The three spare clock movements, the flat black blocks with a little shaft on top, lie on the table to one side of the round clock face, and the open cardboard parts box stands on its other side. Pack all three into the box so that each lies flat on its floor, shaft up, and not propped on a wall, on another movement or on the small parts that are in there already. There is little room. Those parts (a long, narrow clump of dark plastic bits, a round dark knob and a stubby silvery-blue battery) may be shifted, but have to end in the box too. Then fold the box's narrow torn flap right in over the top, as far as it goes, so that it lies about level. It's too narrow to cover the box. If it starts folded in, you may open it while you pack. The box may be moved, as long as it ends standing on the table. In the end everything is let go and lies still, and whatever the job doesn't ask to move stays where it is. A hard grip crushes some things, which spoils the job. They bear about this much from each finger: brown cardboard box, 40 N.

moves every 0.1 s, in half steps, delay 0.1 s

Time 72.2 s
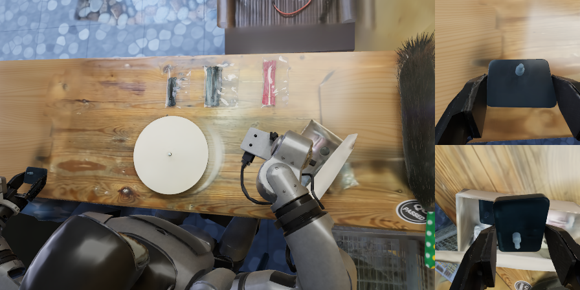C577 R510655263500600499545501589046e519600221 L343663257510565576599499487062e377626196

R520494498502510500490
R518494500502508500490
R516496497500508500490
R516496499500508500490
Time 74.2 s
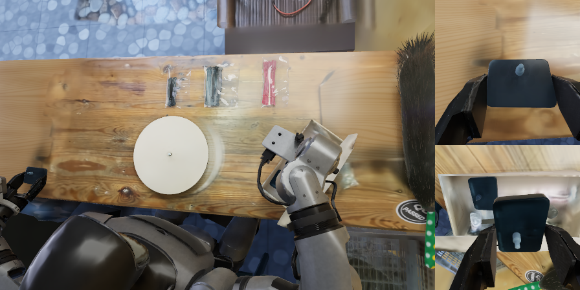C577 R519654261500600499559501581046e520599218 L343663257510565576599499487062e377626196

hold
hold
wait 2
R502510502 L512500501500506498490
R504520502 L524502504502510498490
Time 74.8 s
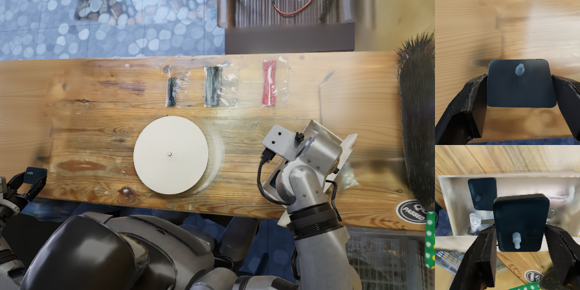C577 R519654261500600499559500581046e520599218 L343663257511565576599499487062e377626196

R504528502 L533502507502512498490
R502530502 L537504507502514498490
R502528504 L537504507502514498490
R500522504502502500490 L535504507502514498490
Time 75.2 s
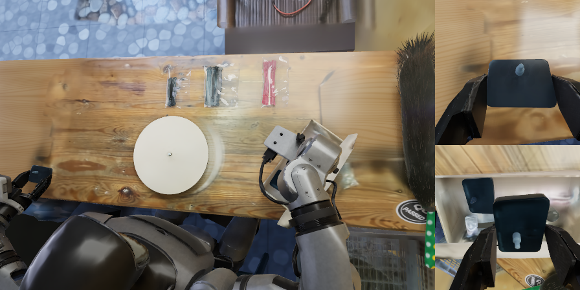C577 R520658261500600499559501581046e520600219 L348663258516563576598499481062e378627195

R500520504 L537504509504514498490
R498518502 L537504511504514496490
R498520500 L539504512504514496490
R498518500 L539504512504514496490
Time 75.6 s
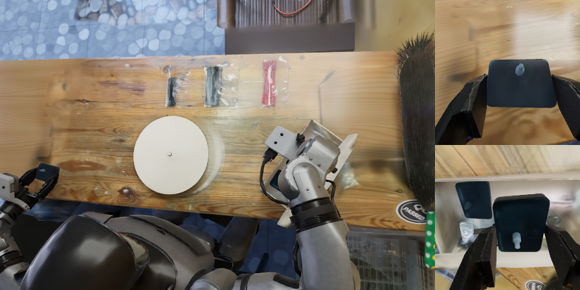C577 R520662262500600500560500580046e521602220 L353663259521561576597498474061e379627194

R500520500 L539504512506514497490
R500518500 L537502511506514497490
R498518500 L537502511507514495490
R498516500 L539502514507514495490
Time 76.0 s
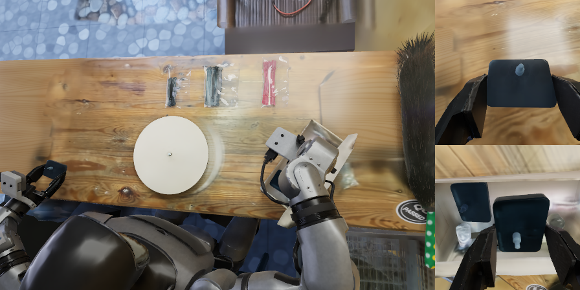C577 R521665262501600500560500580046e521603220 L359663261528558576594498467061e380629193

R498516500 L539502514507512495490
R498516500 L541502514507514495490
R498518500 L541500514507514495490
R498518500 L541500514509514495490
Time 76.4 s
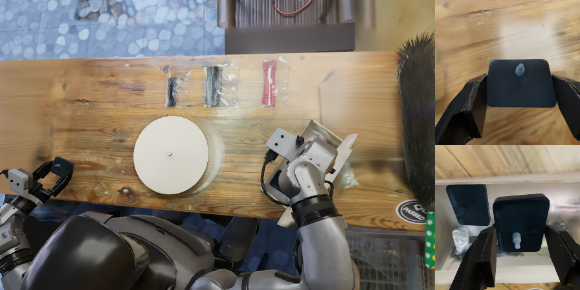C577 R521667262501600500560500580046e521604221 L364663263534555576592497461061e380630193

R498516500 L537500513509512495490
R496514500 L537500513509512495490
R496514500 L539500514507512495490
R496514500 L541500512507512493490
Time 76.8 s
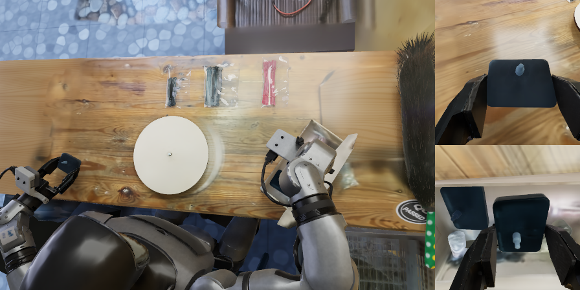C577 R521670262501600500560499580046e521606221 L370663265541551576589497455061e381632193

R498514500 L541500514507512493490
R498514500 L541500514509512493490
R498516500 L541498514509514493490
R496514500 L539498512509512493490
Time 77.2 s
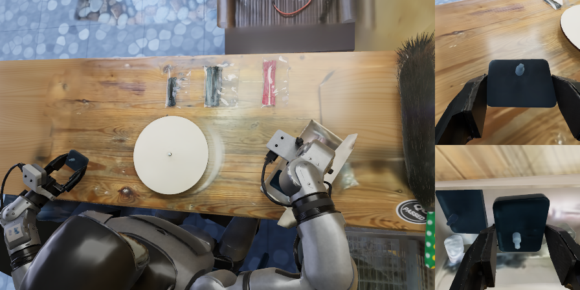C577 R521672262501600500560499580046e521607221 L375662267547546575586495449061e381633194

R496512500 L539498512507512493490
R498510500 L541498512507514493490
R498510500 L543498514507514493490
R498510498 L543498514509514493490
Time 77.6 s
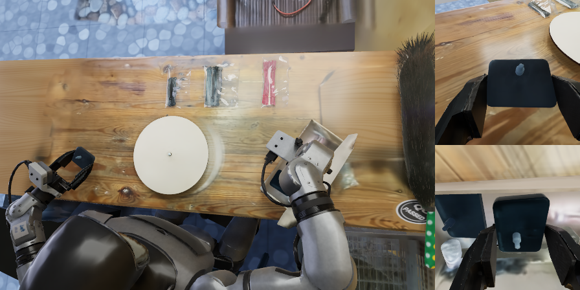C577 R521673262501600500560499580046e522607222 L381662268553541574583495444061e381635194

R496512498 L545496512509514493490
R496512498 L543496512509512495490
R496510500 L543496512507512495490
R494508497 L543496512507514493490
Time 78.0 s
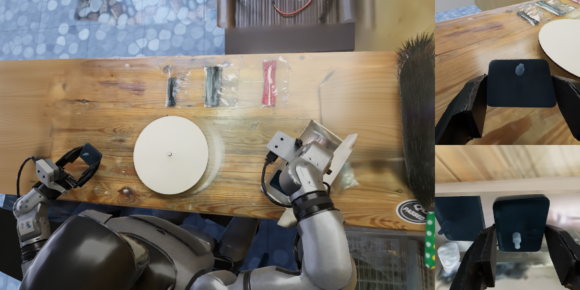C577 R521675262501600500560499580046e522608222 L386661270558537572579495439061e381637195

R494506495 L543496512507514493490
R493504493 L545496510507514493490
R493504491 L545496510507514493490
R495504491 L547496510507514493490
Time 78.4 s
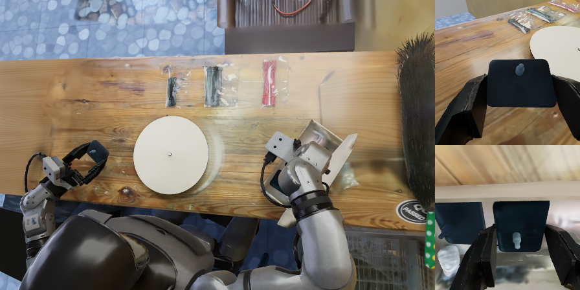C577 R520675262501600501559499580046e522608222 L392661272564532570575494434061e381639196

R495504491 L547496510509514493490
R495506489 L547494510509514493490
R495504491 L535496507507512495490
R495504491 L536496505505512494490
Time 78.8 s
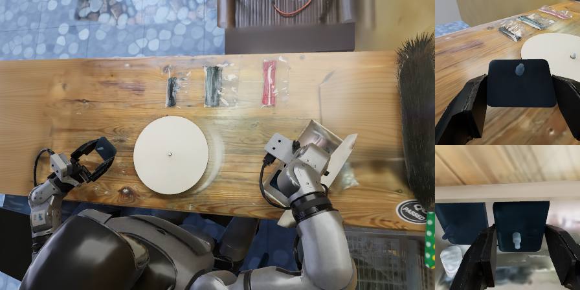C577 R520676261501600501559499580046e522608222 L398660274569528567571495430061e381642198

R495502491 L542494506505512494490
R493502491 L547492508507514493490
R495502491 L547494508507514493490e503524514
R495502491 L548496506505514492490
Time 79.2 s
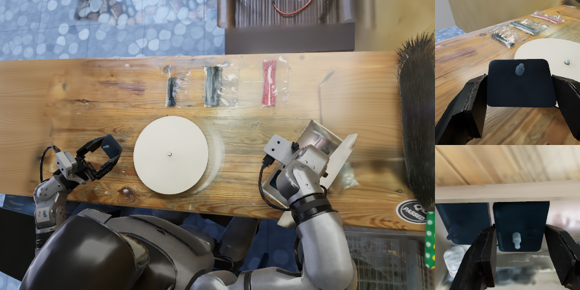C577 R519676260501600501560499580046e522608221 L402659275572524565567495426061e381643199

R495502491 L548496504505516492490
R493502489 L548494504505516492490
R493502491 L542494506505514492490
R493502491 L544494504505512494490
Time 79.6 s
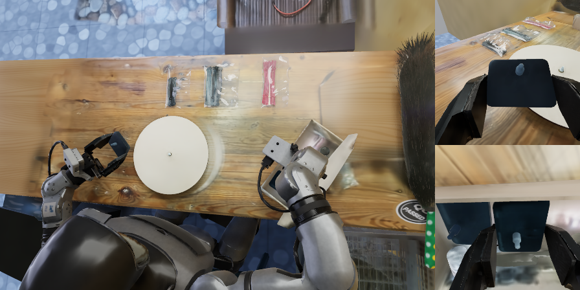C577 R519676259501600501560499580046e522608221 L408659276577520561563495422061e381646201

R495502491 L546494502505514494490
R495504491 L550492503505516494490
R495504491 L550492503505516494490
R493504491 L550494503505516494490
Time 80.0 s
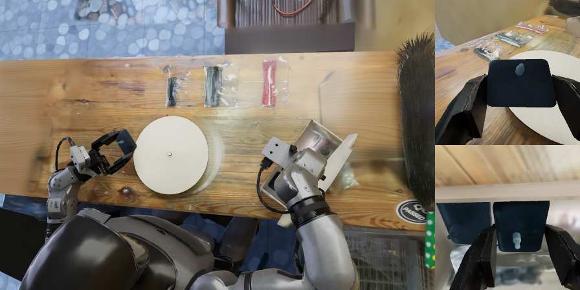C577 R518676259501600501560499580046e522608220 L413658277581517557558496419061e381648204

R493502489 L550494503505516492490
R495502489 L550492501505516492490
R495502489 L546492500503516494490
R495504491 L546492498503516494490
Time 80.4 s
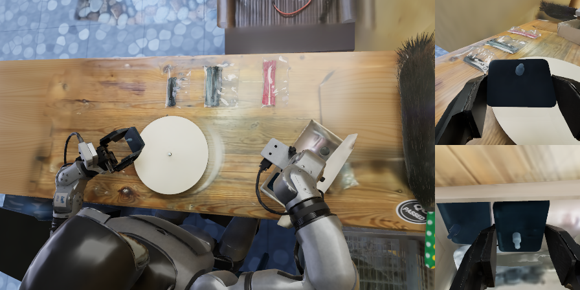C577 R518676258501600501560499580046e522608220 L419658278584513552553496415061e380650207

R495504491 L548492498504516496490
R495506493 L550492499504516496490
R495506491 L551492497504518496490
R497506494 L551492497503518494490
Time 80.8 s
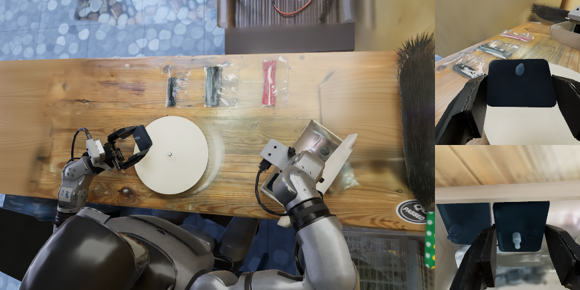C577 R517676258501600501560499580046e522608220 L425657279588512547547496412061e380652210

R495506493 L551492497503518494490
R497506492 L551492497504516496490
R495506493 L543492494504514496490
R497504494 L543492494504516498490
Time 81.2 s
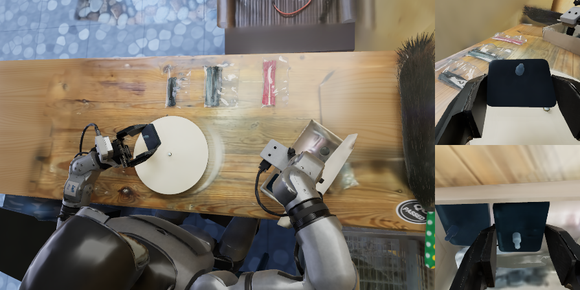C577 R517676258501600501560499580046e522608220 L431657279591510541541496409061e380654214

R497504494 L545492492502516498490
R495504493 L549492492502518498490
R497504494 L551492493502518498490
R498502496 L551492493504518498490
